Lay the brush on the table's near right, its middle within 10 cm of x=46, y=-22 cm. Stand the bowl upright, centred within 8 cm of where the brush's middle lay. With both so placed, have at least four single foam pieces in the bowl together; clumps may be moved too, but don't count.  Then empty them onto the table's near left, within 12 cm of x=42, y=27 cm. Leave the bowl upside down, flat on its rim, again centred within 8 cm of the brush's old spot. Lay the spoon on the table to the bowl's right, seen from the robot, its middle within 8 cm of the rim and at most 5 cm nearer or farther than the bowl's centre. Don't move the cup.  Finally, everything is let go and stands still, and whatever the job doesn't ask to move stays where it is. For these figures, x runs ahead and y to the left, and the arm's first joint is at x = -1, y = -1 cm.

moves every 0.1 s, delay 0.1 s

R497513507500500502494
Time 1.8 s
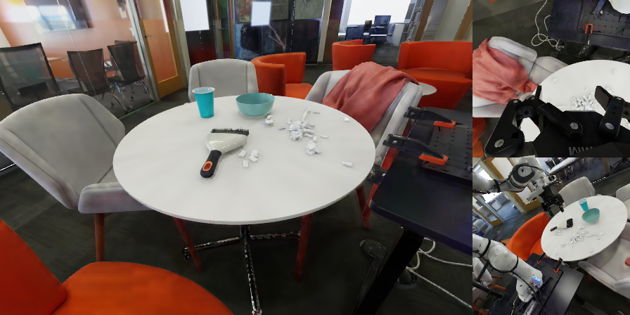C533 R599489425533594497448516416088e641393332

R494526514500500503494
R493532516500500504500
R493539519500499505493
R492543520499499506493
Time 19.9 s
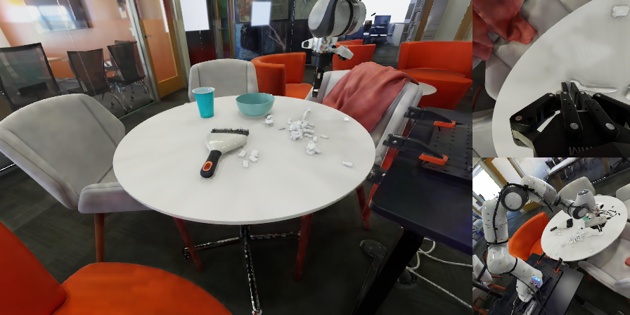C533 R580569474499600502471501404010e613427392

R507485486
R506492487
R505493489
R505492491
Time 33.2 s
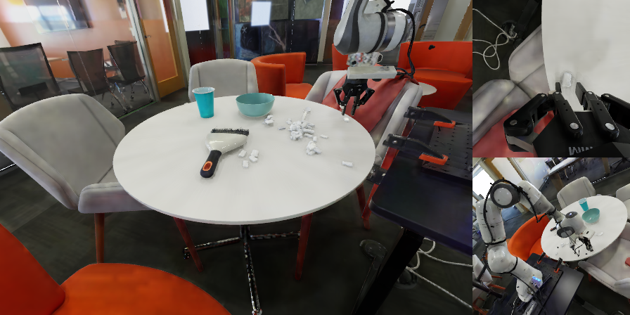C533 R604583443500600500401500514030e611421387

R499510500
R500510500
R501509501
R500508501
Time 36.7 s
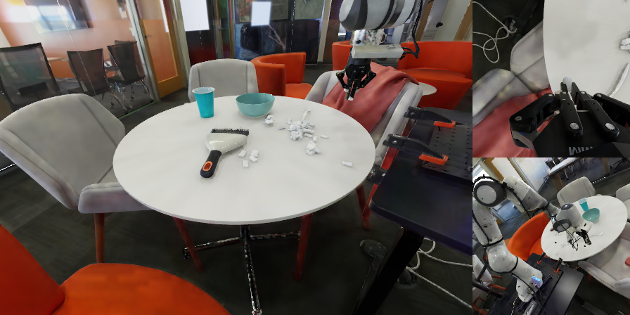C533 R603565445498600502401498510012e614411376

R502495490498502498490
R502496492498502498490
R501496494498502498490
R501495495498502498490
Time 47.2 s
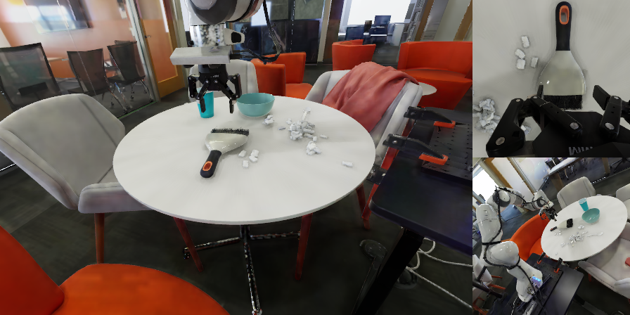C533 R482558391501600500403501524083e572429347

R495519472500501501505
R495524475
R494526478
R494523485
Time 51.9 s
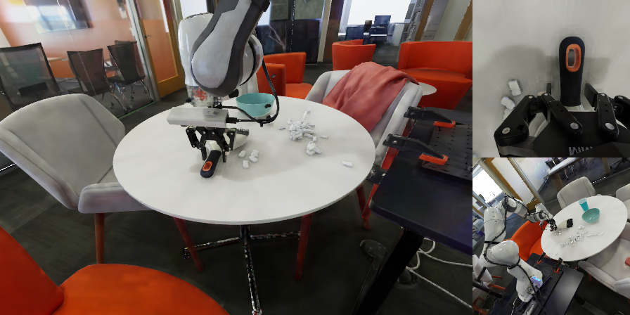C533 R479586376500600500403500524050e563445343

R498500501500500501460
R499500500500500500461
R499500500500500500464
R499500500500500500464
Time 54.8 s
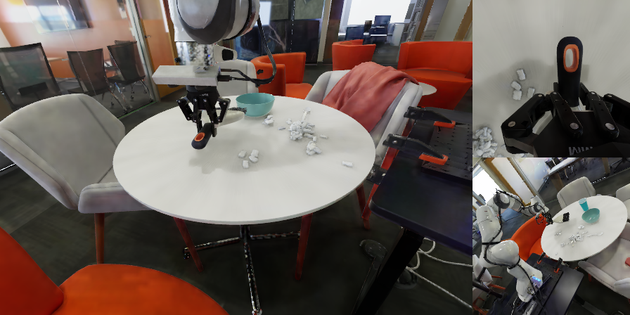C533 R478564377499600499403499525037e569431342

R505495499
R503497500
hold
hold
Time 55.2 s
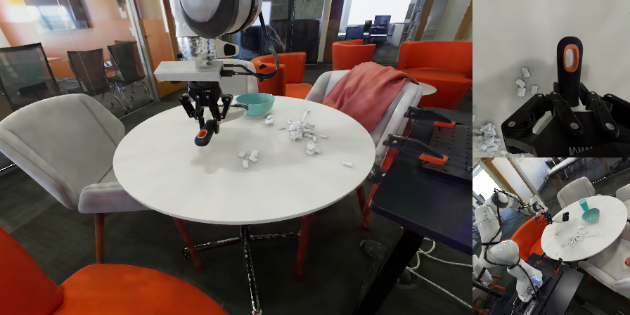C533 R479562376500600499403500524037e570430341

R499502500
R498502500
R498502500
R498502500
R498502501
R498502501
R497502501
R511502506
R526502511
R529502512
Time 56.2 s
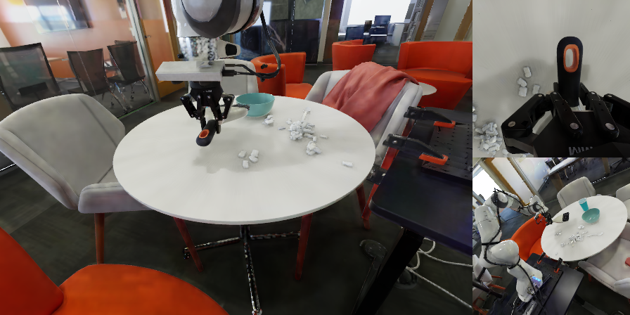C533 R482563377501600499403501525037e571428341

R535500515500498502490
R538499515500497503490
R542499517500496503490
R531498513500496503490
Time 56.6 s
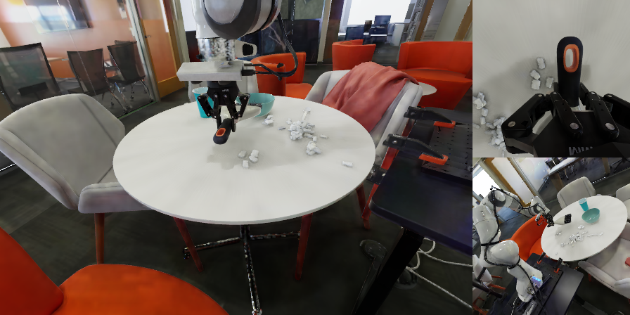C533 R494564381502600500403502526037e575424342

R532498513500496503490
R532497514500496503490
R537498516500496503490
R528498514500497503490
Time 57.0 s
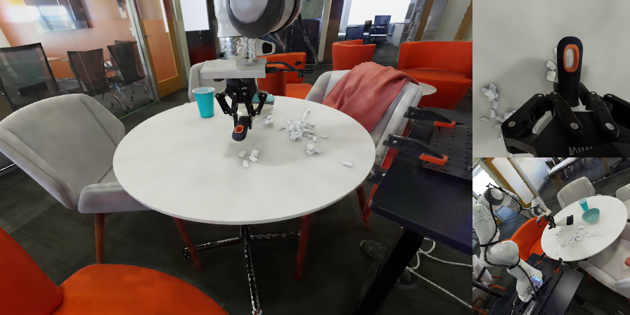C533 R505564385503600500403503524037e579419344

R530498516500497504490
R531497516500497504490
R536498518501497504490
R526497514500497504490
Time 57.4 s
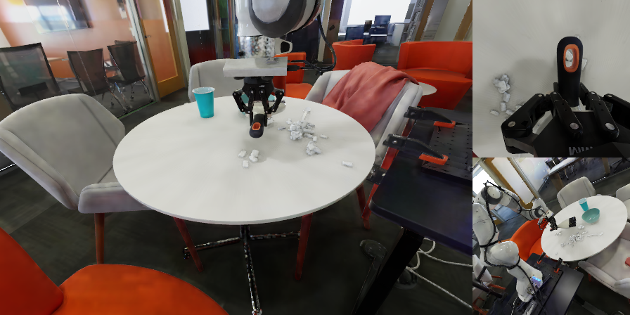C533 R516564389503600500403503523037e583416346

R528496515500497504490
R529496516500497504490
R534496518500497504490
R525496515501497504490
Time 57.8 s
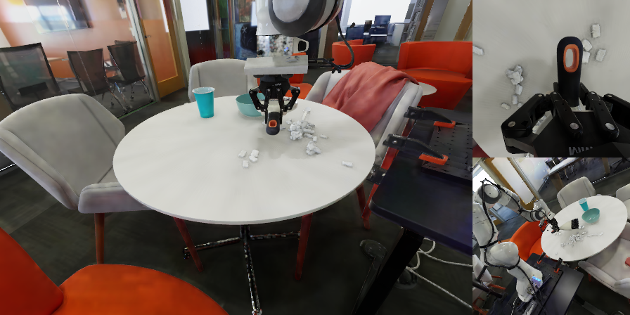C533 R527565392503600499402503522037e588412348

R526496516501498504490
R528496517501497504490
R533496520501497504490
R525496518501498504490
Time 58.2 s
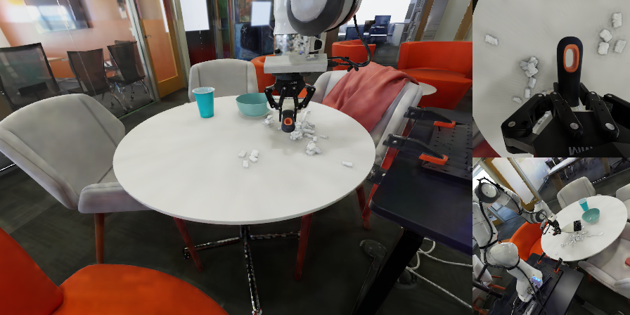C533 R538565396503600499402503521037e592410350

R526495520501498504490
R528495520501498504490
R533496522501498504490
R524496519501498504490
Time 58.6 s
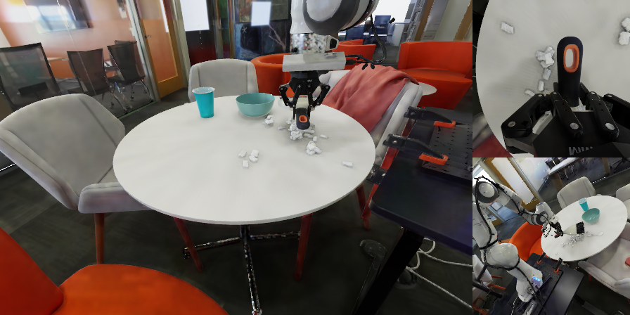C533 R549565399503600499402503520037e596408353

R525495520501498504490
R527495521501498504490
R532495523502497504490
R523495520502498504490
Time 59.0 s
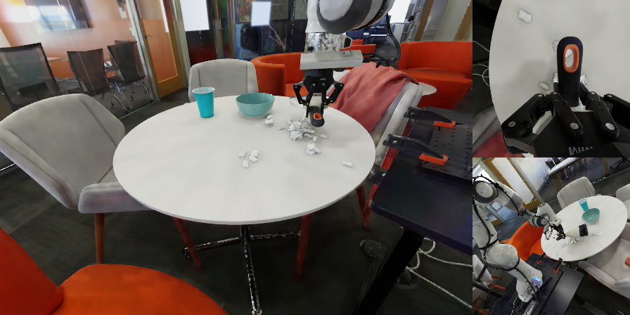C533 R560565403503600498402503519037e600406355

R525495521502498504490
R527495522502498504490
R532495524502498504490
R524495521502498504490
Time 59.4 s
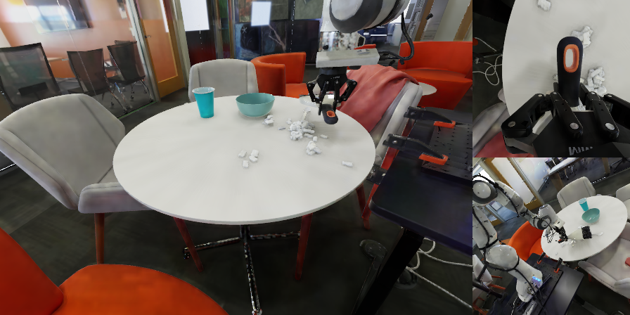C533 R571566407503600498402504518037e604405358

R525497522502498504490
R526499523503498504490
R531501525503497504490
R523500522503498504490
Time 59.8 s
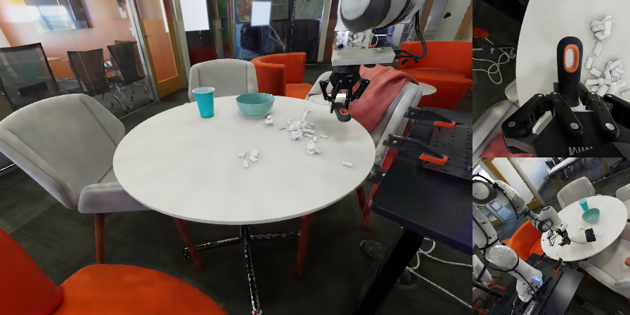C533 R581566410503600497401503517037e608405361

R519511521503498504490
R514522520503498504490
R512530520503498503490
R507539519503499502490
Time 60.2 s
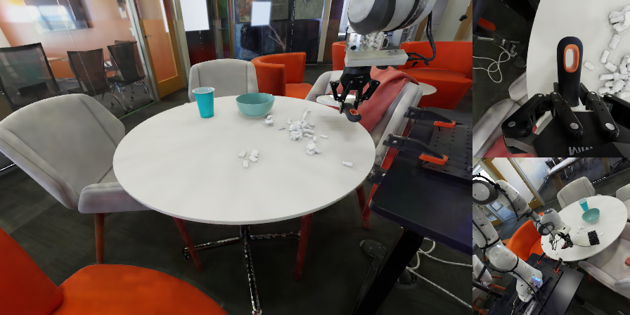C533 R589569412501600498401501516037e610406366

R502544518503499501490
R495540517503499502490
R491535517503499502490
R490529518502499502490
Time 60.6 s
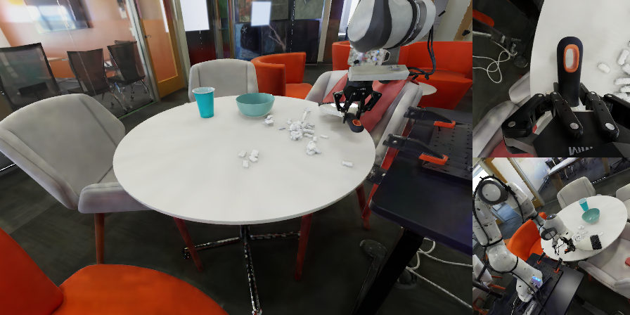C533 R591579412501600498401501516037e608412374

R491525518502500502490
R492523518503500502490
R492522518503500502490
R493518516503500502490
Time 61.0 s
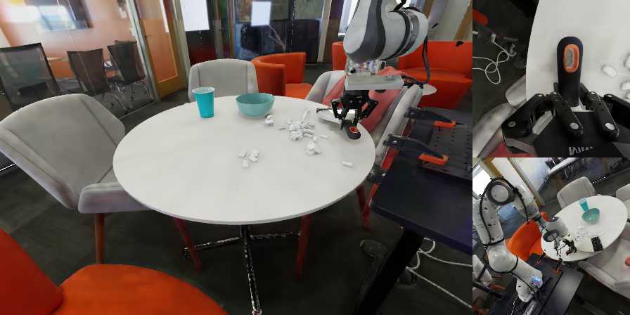C533 R591584413501600498401502516037e606417379

R493514516503500502490
R493511516503500502520
R494509515502500502520
R494508514502500502520
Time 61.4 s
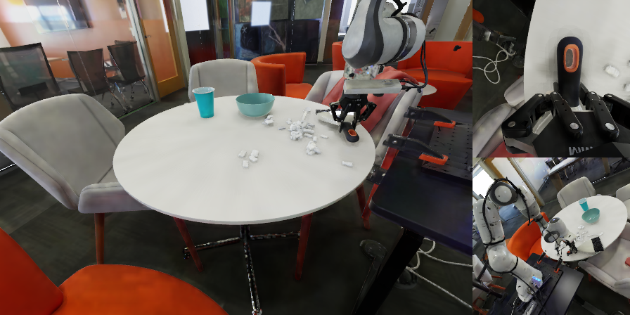C533 R590585413501600498401502516043e605418380

R494508514502500502513
R494508513
R494508513
R495508512
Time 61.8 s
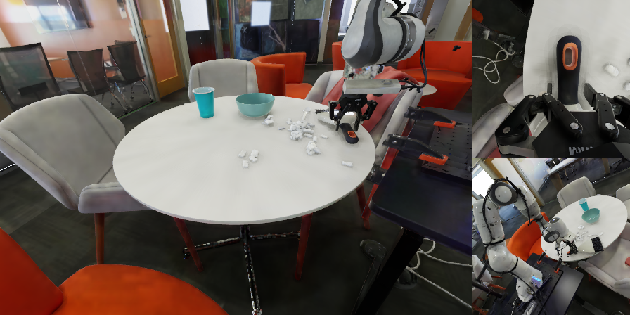C533 R590585413501600498401501516057e605418380

R495508512
R496508511
R497508509
R496507509
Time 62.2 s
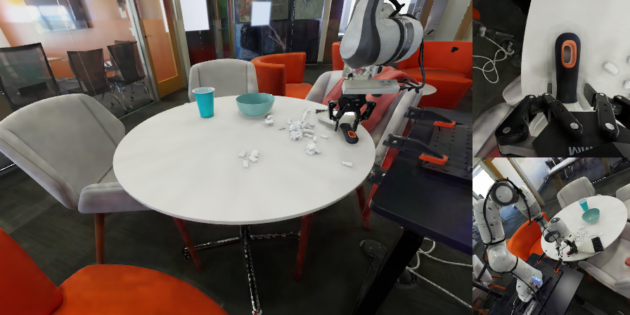C533 R590586415501600499401501516057e605419381

R496506508
R496489508
R497471508
R492450513
R488432516
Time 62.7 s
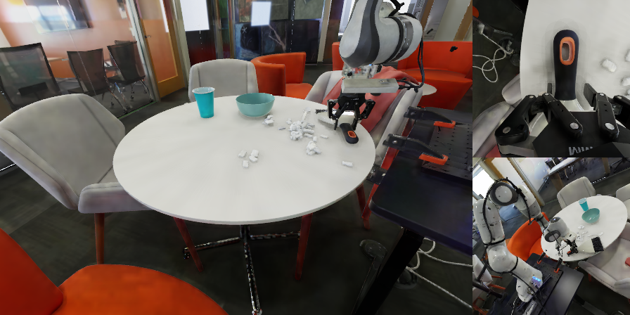C533 R589583417500600500401500516057e606416378

R478437521501499503500
R470450525501500504500
R468467528500501505500
R478483524
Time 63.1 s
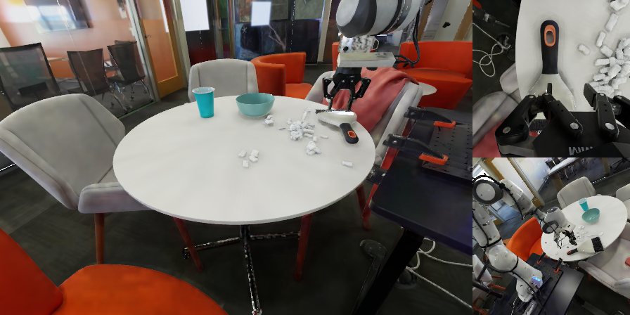C533 R582566423497600501401497514057e609408368

R477493529
R474497533500501502500
R468499539
R473502534500501502500
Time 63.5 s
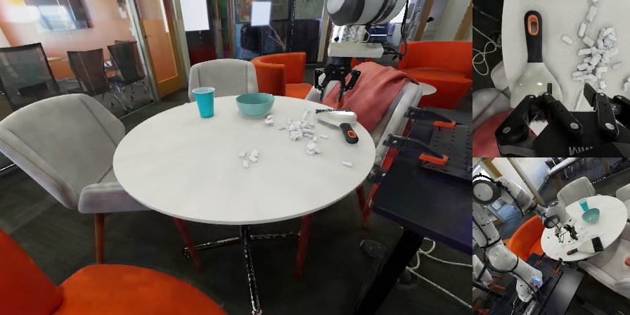C533 R575562430494600501401494514057e609407368

R472505535
R470506537500501502500
R465505541500502503500
R471506534
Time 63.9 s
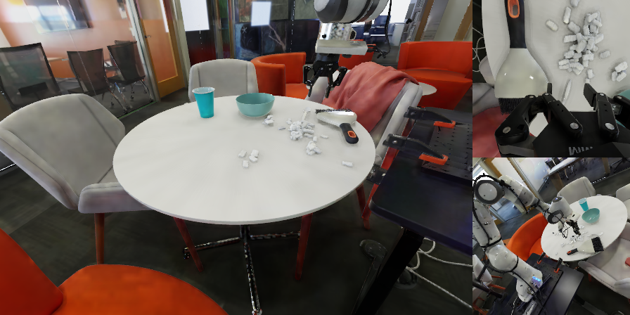C533 R568561439492600502401491513057e607410370

R470506535499502503500
R468506537499502503500
R464505541499502503500
R470505534499502503500
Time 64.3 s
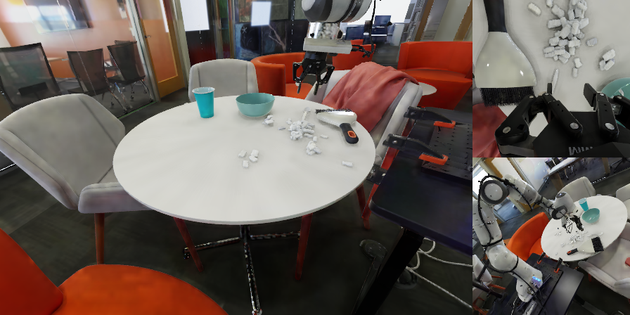C533 R560560447489599503402489513057e604414374

R468506535499502503495
R467507536499502503495
R463506540499502504500
R470507534499502503500
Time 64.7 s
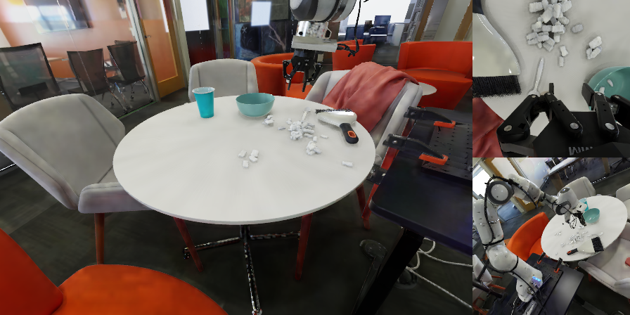C533 R552559456486599503402486513052e602418377

R469507535499502503500
R470508534499502503500
R470507533499502503500
R472507531499502503500
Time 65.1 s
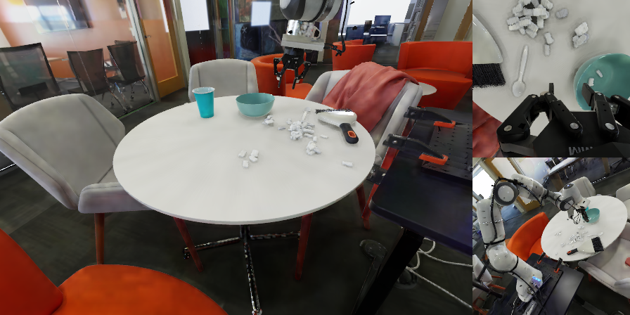C533 R544558464484599504402484513052e599423381

R477508526499502503500
R480512522499502502500
R484514518498502502500
R486516515498502502500
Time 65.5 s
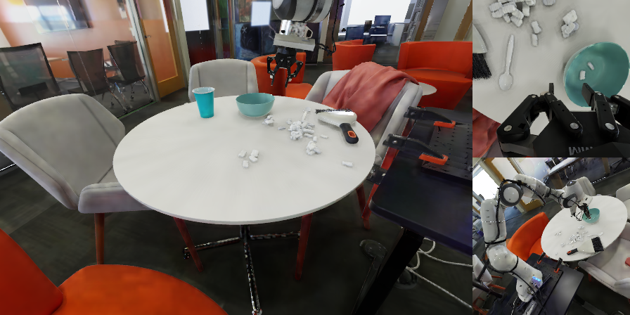C533 R539559469483598504402482513052e598427383

R487516513
R488515513
R489514512
R489513512
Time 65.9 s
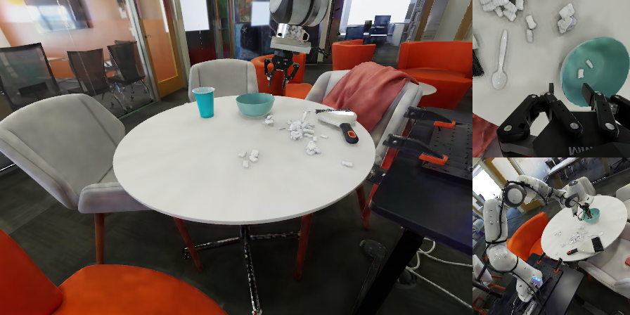C533 R537561472482598504403482513052e597430385

R490512510
R492511508
R494509506
R495508504
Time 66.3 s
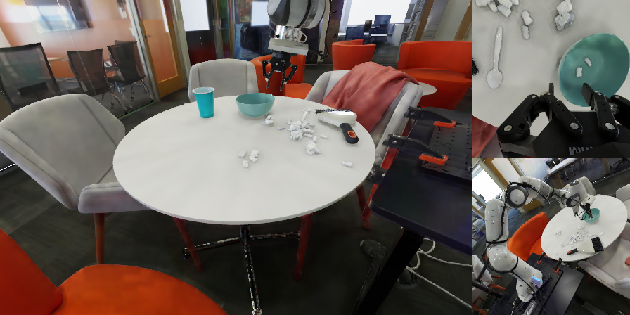C533 R536562473482598504403482513052e596432386

R495508504
R495507504
R496508504
R496508503
R496508503
R496508503
R496508503
R496508503
R496507503
R497505503
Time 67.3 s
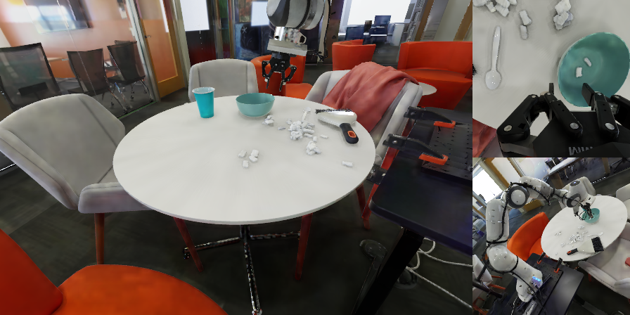C533 R535563474481598503403481515052e596433387

R498503502
hold
hold
R500498499
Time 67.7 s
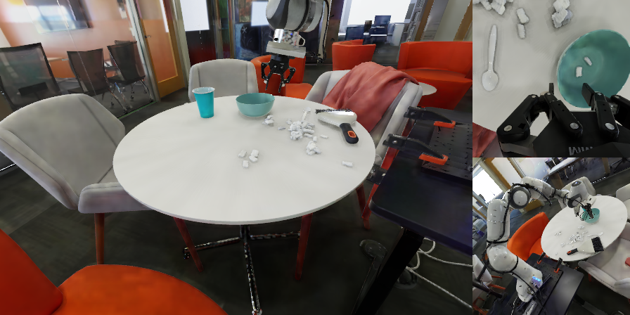C533 R535564475481598503403481515052e596435388

R500498499
R501498499
R501498499
R501498499
R501498498
R501498498
R501499498
R501499498
R501508497
R501517495
R501526494
R501532494
